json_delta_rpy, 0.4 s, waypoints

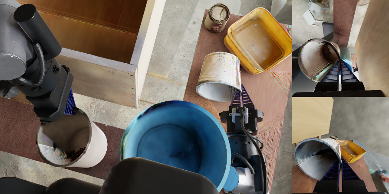R 456 -213 93, 97 22 -10, 24 -93 29, 8. L 224 200 337, -19 -20 -96, 97 12 -22, 8. Camera 133 2 1083, 22 6 -97, 26 -97 0

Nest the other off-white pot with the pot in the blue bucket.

{"right": {"position": {"x": -9.7, "y": 12.2, "z": 129.2}, "rotation": {"roll": 1.9, "pitch": 23.4, "yaw": 10.9}, "grip": 0.00}, "left": {"position": {"x": 0.1, "y": -0.2, "z": 0.1}, "grip": 0.00}}
